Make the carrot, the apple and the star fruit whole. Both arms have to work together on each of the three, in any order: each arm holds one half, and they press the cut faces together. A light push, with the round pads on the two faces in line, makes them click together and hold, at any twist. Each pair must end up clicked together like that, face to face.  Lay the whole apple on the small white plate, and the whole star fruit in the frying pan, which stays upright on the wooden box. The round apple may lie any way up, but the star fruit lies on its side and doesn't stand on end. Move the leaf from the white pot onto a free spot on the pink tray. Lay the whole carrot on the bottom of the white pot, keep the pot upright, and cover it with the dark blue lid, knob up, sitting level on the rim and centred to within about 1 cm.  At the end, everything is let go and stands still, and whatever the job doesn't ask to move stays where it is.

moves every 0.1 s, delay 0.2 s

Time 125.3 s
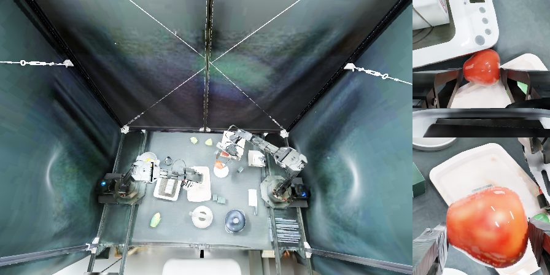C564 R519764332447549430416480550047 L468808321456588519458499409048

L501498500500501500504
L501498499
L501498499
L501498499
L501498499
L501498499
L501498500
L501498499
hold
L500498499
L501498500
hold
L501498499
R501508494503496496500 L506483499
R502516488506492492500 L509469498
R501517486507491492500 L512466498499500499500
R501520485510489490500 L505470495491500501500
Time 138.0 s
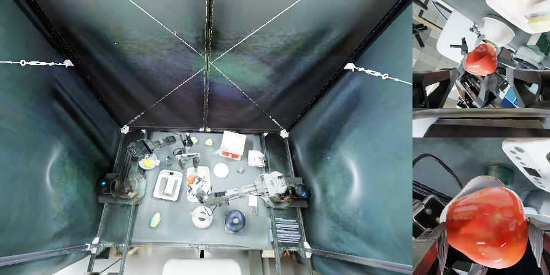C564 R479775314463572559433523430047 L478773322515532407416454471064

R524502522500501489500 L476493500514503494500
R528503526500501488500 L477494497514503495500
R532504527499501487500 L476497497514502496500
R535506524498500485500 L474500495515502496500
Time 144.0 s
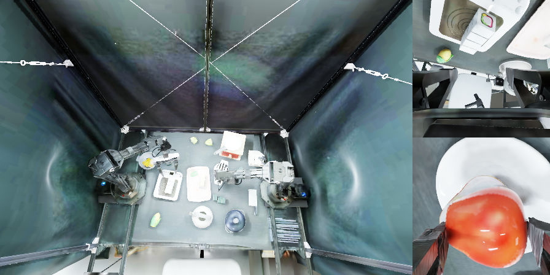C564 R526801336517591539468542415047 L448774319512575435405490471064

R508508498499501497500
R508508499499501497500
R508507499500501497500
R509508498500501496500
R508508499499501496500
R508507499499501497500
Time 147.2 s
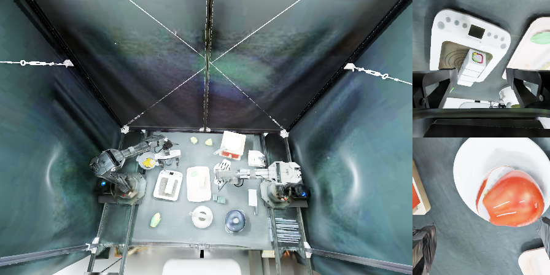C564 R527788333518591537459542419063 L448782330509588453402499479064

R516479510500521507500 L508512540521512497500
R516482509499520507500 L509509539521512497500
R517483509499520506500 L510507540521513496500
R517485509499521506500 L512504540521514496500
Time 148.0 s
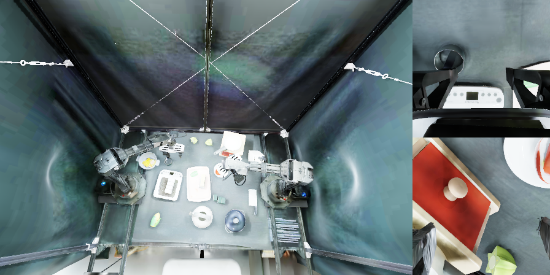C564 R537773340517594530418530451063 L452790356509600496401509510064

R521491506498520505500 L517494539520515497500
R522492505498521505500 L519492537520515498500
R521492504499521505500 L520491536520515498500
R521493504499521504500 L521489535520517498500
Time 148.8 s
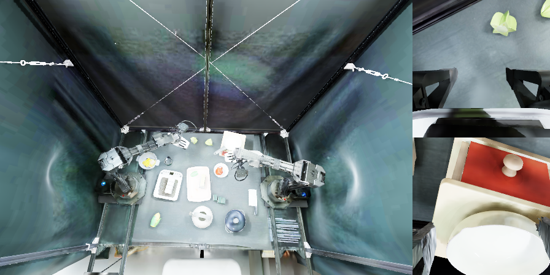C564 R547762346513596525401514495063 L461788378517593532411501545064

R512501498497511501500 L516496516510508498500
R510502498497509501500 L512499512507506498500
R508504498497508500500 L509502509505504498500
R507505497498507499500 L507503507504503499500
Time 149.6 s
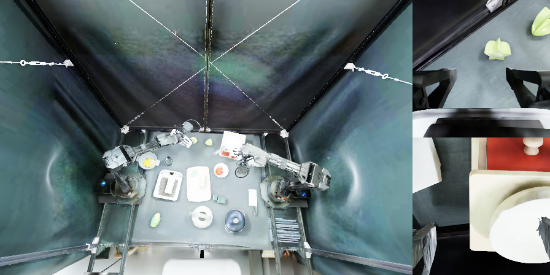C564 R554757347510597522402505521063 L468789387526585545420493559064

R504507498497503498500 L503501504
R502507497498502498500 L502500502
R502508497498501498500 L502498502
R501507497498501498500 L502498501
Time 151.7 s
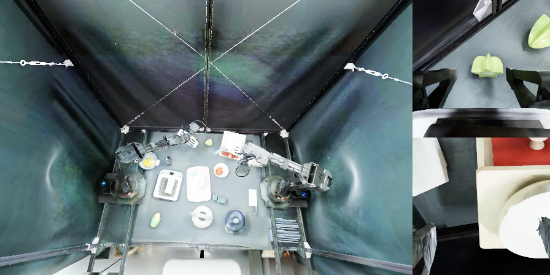C564 R556756347510597522403504525063 L478798392527584546421492561064

R501508497497500498500 L510504509502501497500
R501508497497500498500 L507503508502500498500
R501509497497500497500 L506501508502500498500
R501507497498501498500 L506499508502500498500
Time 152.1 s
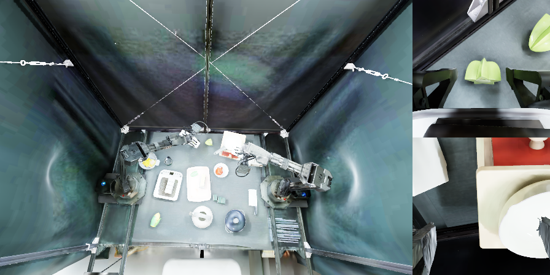C564 R556756347510597522403504525063 L481803393528584546422492562064

R500508498498501498500 L506498508502500497500
R500508498498500498500 L505499509502499497500
R501508497498500498500 L504499509502500497500
R501508497498500498500 L503497508
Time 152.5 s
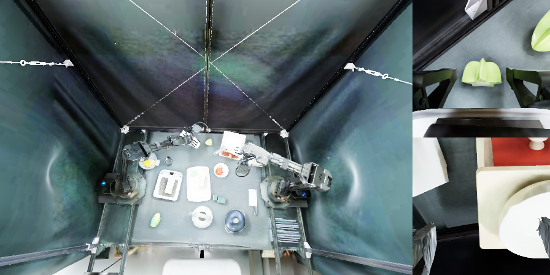C564 R556756347510597522403504525063 L482806393527584546422492562064

R501508497498500497500 L503494508502500498500
R501509497497500497500 L503492508
R501508497498500498500 L503492508502500498500
R500509497497500498500 L503492507502499498500
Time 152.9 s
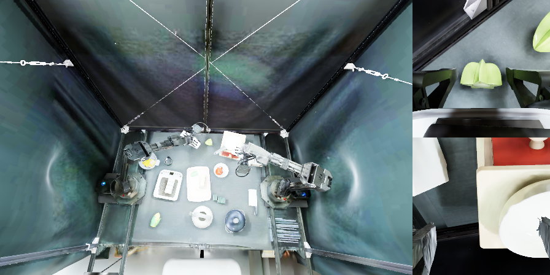C564 R556756347510597522403504525063 L482807394528584546422492562064

R500508497498501498500 L503492507502499498500
R501508497497501497500 L502492507
R501508497497500497500 L503492507502500498500
R500508497498500498500 L503492506
R500508497498500498500 L503492507
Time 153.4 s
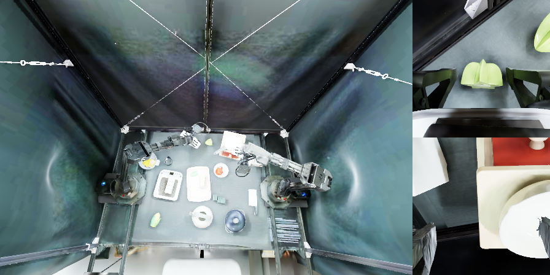C564 R556756347510597522403504525063 L482807394528584546422492561064

R500508497498500498500 L503491507502499498500
R500508497498500498500 L503492506
R501508497498500498500 L503492506502500498500
R501508498498501498500 L504492506502500498500
R500508497498500497500 L504491506502500497500
R500508497497500497500 L504492506502500497500
R500508497497500498500 L503492506
R500508497498500498500 L502492506
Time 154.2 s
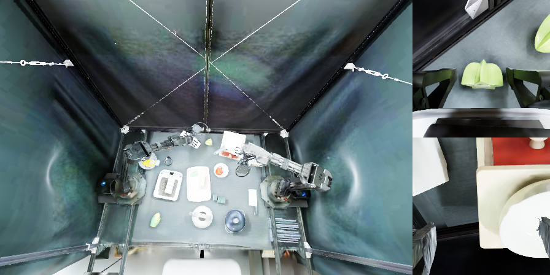C564 R556756348510597522403504525063 L482807394527584547421492561064

R500508497498500498500 L502493505
R500507498498500498500 L502493506
R500507497498500498500 L502491507501500499500
R501508497498501498500 L502489507
R500508497497500498500 L503488508501500499494
R500508497498500498500 L503489508502499498494
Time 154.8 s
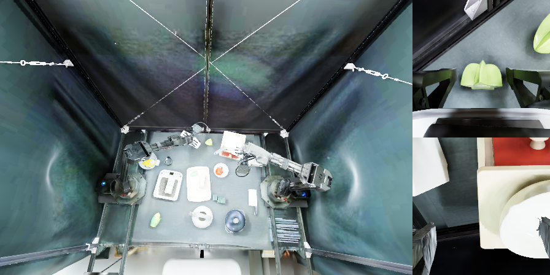C564 R556756347510597522403504525063 L482807394528584546422492562064

R500508497498500498500 L503490508502499498488
R501508497498500498500 L503490507502500498488
R500507497498500498500 L503491507502500498488
R500508497498500497500 L502491507502500498488
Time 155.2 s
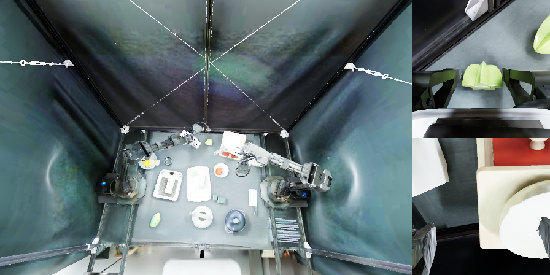C564 R556756347510597522403504525063 L482807394527585546422492562052

R501508497497500497500 L503491507502500498488
R500508498498501498500 L502491507502500498488
R500507498498501498500 L502491507502500498488
R500507497498500498500 L503491507502500498494
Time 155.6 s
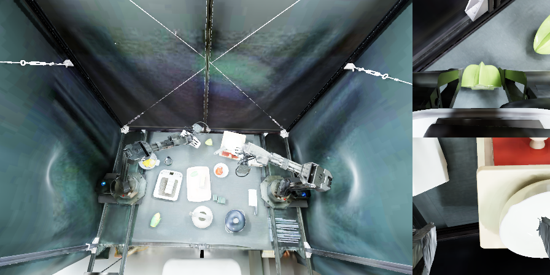C564 R556756347510597522403504525063 L482807394527585546422492561044

R500508497498500498500 L503491507502500498494
R500508497498500498500 L503491507502500498494
R500508497497500498500 L503491507502500498504
R500508497497500498500 L503491507
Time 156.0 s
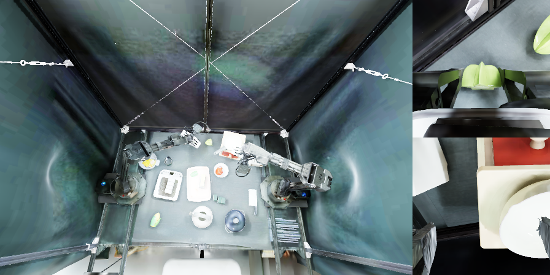C564 R556756347510597522403504525063 L482807394527585546422492561043

R501508497498501498500 L504491506
R500508497498500497500 L503491507
R500508498498500498500 L503491506
R500508497497500498500 L503490507
R501508497497501498500 L503491507
R501508497497501497500 L503491507
R500508497498500498500 L503491507
R500508497 L503491507
R500508497498500498500 L503491507
R500508497498500498500 L503490507502500498500
R501508497497500497500 L502491507
R500508497498500498500 L503491507
R501509497497500497500 L503490507502500498500
R500508498498501498500 L503491507502500498500
R488499504498508500500 L499477502499498498500
R477490511497514502500 L495463496497497498500
R471486514497517504500 L489460486493495497500
R471486515497518504500 L486465478490493496500
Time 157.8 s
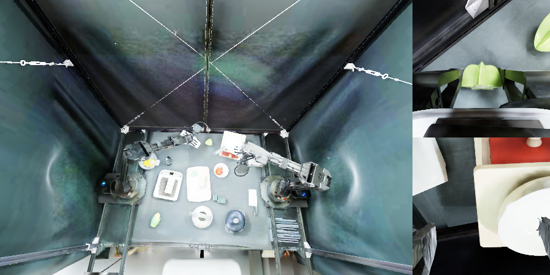C564 R554755348510597521405503530063 L481806393525586544421492561043

R476490512497514503500 L485476478490494496500
R477492512497514504500 L483482474488494497500
R476492513497515504500 L483483470487495497500
R478493512498514504500 L485484473488495497500
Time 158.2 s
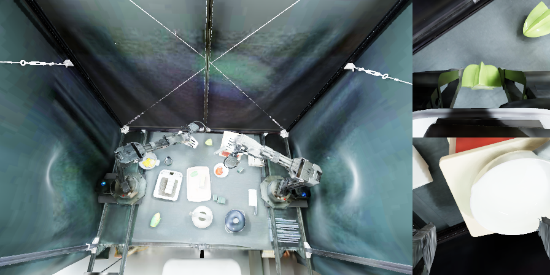C564 R545749354508598518412498548063 L476798384524591534417501556043

R479496512497514503500 L487485471488496496500
R477498514497514504500 L486485468487496496500
R479499513497513504500 L488484470488496496500
R479504514497514504500 L489484469488497496500
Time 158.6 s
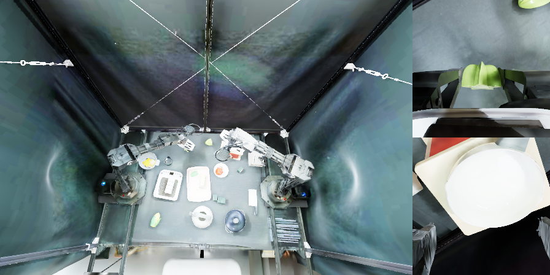C564 R538745359506598516422494562063 L471795372524595518415512551043

R478508514497515504500 L489484466487497495500
R479509514497514504500 L491485468488497495500
R479513515497514504500 L492484468487498495500
R478516515497514505500 L492484466486499495500
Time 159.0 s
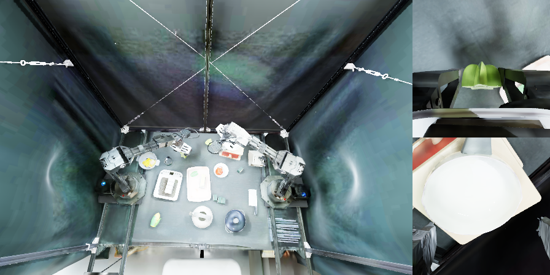C564 R531745364503599515434491575063 L467792360527596503414523545043

R480517515497513504500 L492483468488499494500
R480521515497514505500 L493483468488499494500
R479526517497515505500 L494482466487499493500
R480526516498514505500 L495482469487499493500
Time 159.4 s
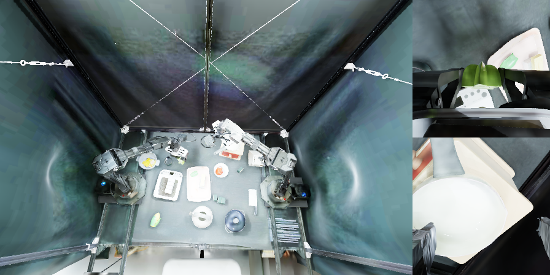C564 R524750369501599512448490585063 L464787347531594487415534540043

R482529516498514504500 L495481469487500493500
R481532516497514505500 L495480468487500493500
R482532515497514505500 L496481469488500493500
R484533515497514505500 L497480471489500492500
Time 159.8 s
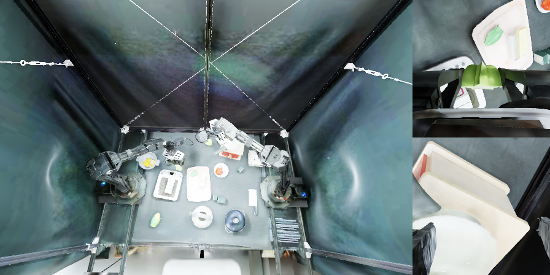C564 R518759375498599511464489593063 L462782334537588471418546533043

R484535515497514505500 L497480472489500492500
R484535514497514505500 L497481475489500493500
R486535514497514505500 L499487485493500495500
R487533513498513505500 L500494495497500497500
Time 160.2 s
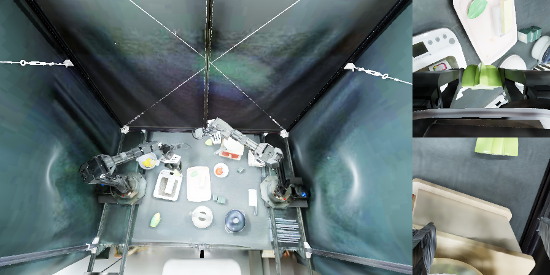C564 R513771381496599510481490598063 L460775323544580459422556527043

R488531511498512505500 L500498501
R491526508498509503500 L500499502
R495522505498506502500 L500499502
R497520502498504502500 L501499502
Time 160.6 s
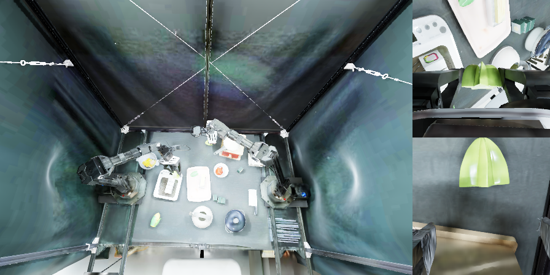C564 R509782385493599509496490599063 L460773320545577455423560524043

R497517501498503502500 L501499502
R499517500498503501500 L501499502
R500515500498503501500 L500499502
R499512499498502501500 L500499502
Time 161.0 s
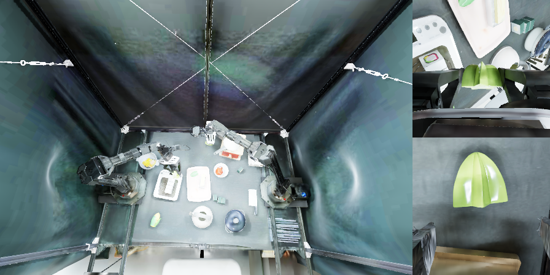C564 R508788387491599509499490600063 L460773320546577455424560524043

R500513499498503500500
R501513499498503500500 L500499502
R500512498498502500500 L501499502
R501510498
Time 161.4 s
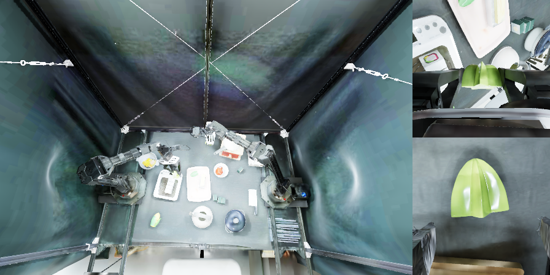C564 R507791388491599509501491600063 L460773320546577455424560524043

R501506497
R502505498
R502504498
R501504498
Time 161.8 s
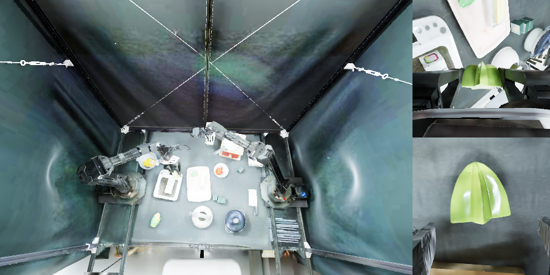C564 R507793388491599509501491600063 L460773321546577455424560524043

R501503498
R502504497
R501503498
R501504498
R501503498
R501503498
R501503498
R501503498
R501503498
R500513498498502501500
R500522497497503501500
R501520497497503500500
R501520497497503500500
R500518499498502500500
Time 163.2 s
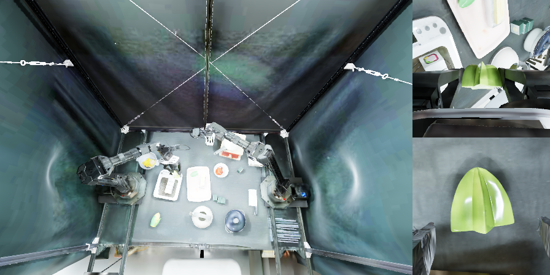C564 R507796388491599509502491600063 L460773321546576455424560524043

R500518499
R501517498
R501514498
R501513498
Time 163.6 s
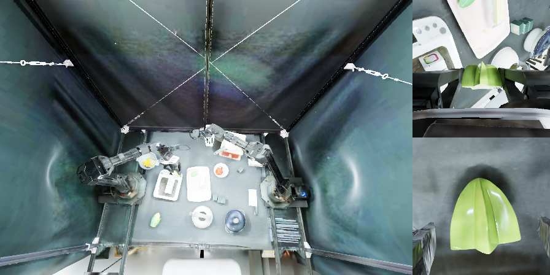C564 R506801388491599508503492600063 L460773321546576455424560524043

R502511498
R502510499
R501511498
R501510498
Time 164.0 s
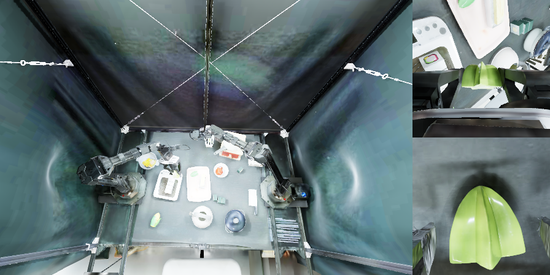C564 R506804388491599508503492600063 L460773321546576455424560524043

R501508498
R501505498
R502504498
R502503498
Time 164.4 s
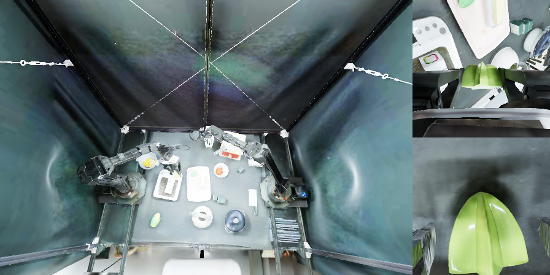C564 R506806388491599508503492600063 L460773321546576455424560524043

R502504498
R502503498
R501503497
R501502497
R502503498
R502502498
R501502499
R501502499
R500501499
R500502498
R501502498
R501502498499501501494
R500502498499501501494
R500500499499501501488
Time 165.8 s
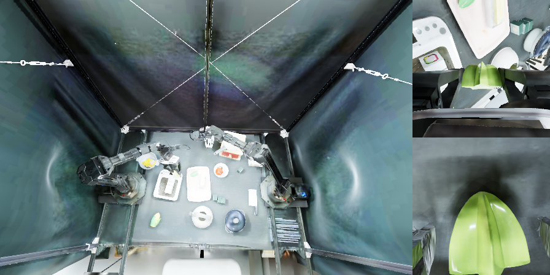C564 R506807388491599508503492600063 L460773321546576455424560524043

R500499499499501500488
R501500499499501500488
R500500499499501501488
R500500499499501501488
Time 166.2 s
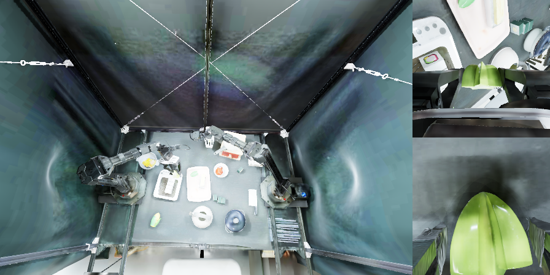C564 R507807388491599508503493600047 L460773321546576455424560524043

R500501499499501501488
R499500499500501501488
R499500499500501501488
R500500499499501500494
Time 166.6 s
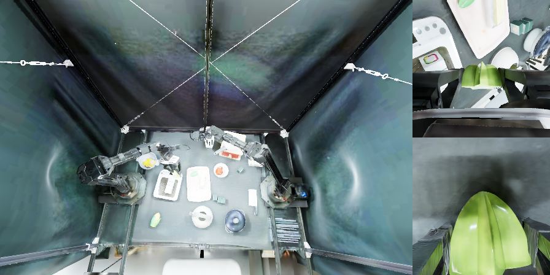C564 R507807388491599507503493600042 L460773321546576455424560524043

R500500498499501500494
R500501499499501500494
R500499500500501501504
hold
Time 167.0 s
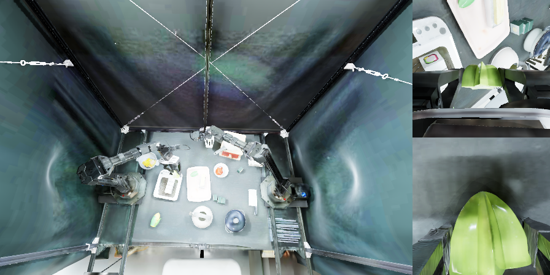C564 R507807388491599508503493600042 L460773321546576455424560524043

hold
R499485499 L509499497496503497500
R499470498 L518496494491506494500
R499462499 L519497492489507494500
R496452500501500502500 L520496493489507494500
R496449498502499501500 L521496495489506493500
R496446496503499501500 L521496494488506492500
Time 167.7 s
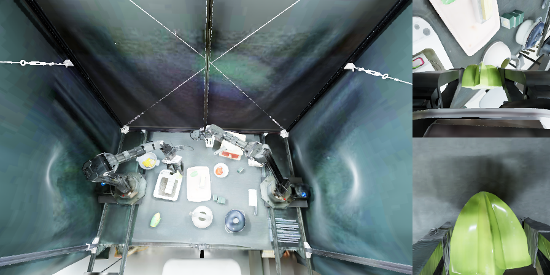C564 R508802387493600506504494600042 L465772319547569446430567524043

R496459496503499501500 L514497496491504494500
R495459493503498501500 L514496497492503494500
R496455490503498500500 L517495498491504492500
R497448489503498500500 L520495498489505490500
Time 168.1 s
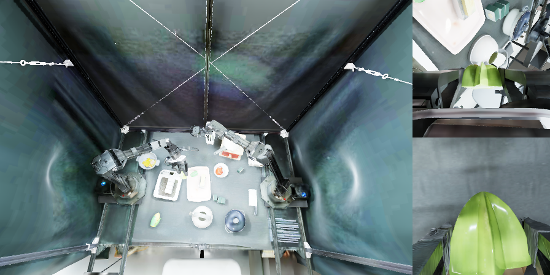C564 R508789387495600508503492600042 L472770317549559435437575520043

R496458491503498501500 L514496499492503493500
R498458490503498501500 L514496500492502493500
R501456489503499500500 L516496501492502491500
R501450485504498500500 L519495501490503489500
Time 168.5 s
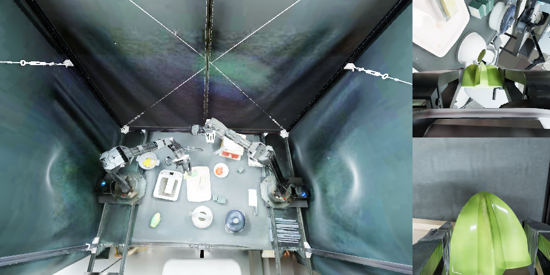C564 R509779385497600509501491600042 L477769317550548428444582516043

R499461488503499501500 L514496501493502492500
R500461487504499501500 L513496502493502491500
R502457485505499500500 L516495504492501489500
R503451482505499500500 L518495504491501488500
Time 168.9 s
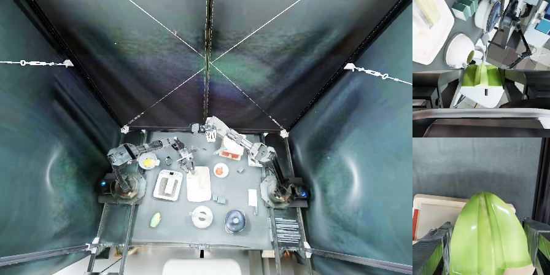C564 R510767382499599512500488599042 L483768318552535422455589509043

R501462486504499501500 L512496503493501491500
R499464482506499500500 L512496504494500491500
R499462480509499499500 L513496506493499489500
R497455474511498498500 L516496507492499487500
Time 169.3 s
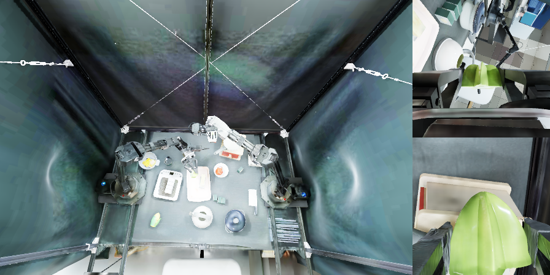C564 R512755378502599517499483599042 L488767319554522419466594502043

R497464480508498500500 L511496505493500490500
R493469478510499500500 L511497507493499489500
R490468477514499499500 L513497509492498486500
R489470477515499499500 L513497509493497486500
